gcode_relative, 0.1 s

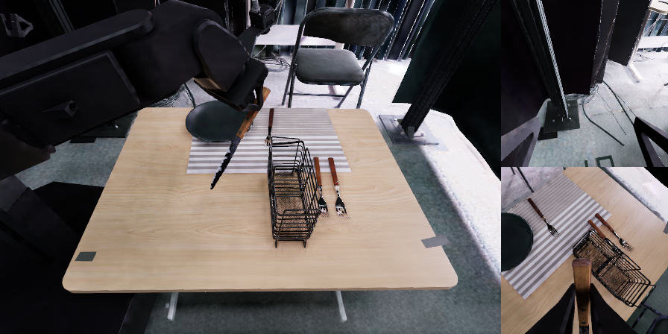R 70 -656 282, 45 -40 -80, -61 -79 6, 15. L 554 223 186, 94 -1 -35, -1 -100 2, 99. Base. Camera -303 -690 534, 67 7 -74, 12 -99 2

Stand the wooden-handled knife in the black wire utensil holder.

T1 G91 G1 X3.8 Y-13.0 Z4.6 A-0.7 B-2.5 C-1.8 S0.0
